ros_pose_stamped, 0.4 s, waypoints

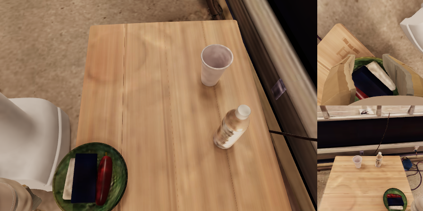R 270 -314 105, 0 0 -100, -71 70 0, 76. Camera 540 -360 680, 3 46 -89, 100 -8 -1
pose: {position: {x: 0.2705, y: -0.3142, z: 0.1054}, orientation: {x: 0.385, y: -0.923, z: 0.000, w: 0.001}}
gripper: {position: 0.0761}

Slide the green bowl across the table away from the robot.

pose: {position: {x: 0.2622, y: -0.3190, z: 0.0764}, orientation: {x: 0.360, y: -0.933, z: 0.001, w: 0.001}}
gripper: {position: 0.0765}
